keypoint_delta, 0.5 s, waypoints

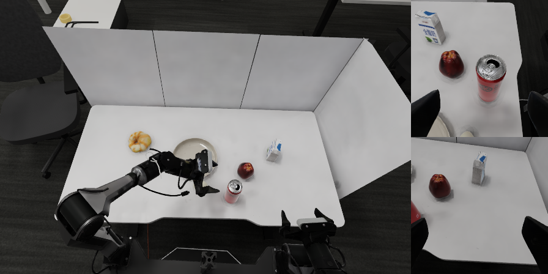R 323 761 177, 0 50 86, 100 -8 4, 100. L 52 788 309, 76 64 3, 3 1 -100, 91. Camera 994, 2 85 52, 100 -2 0

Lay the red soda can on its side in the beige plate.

L529523498494499492508499483
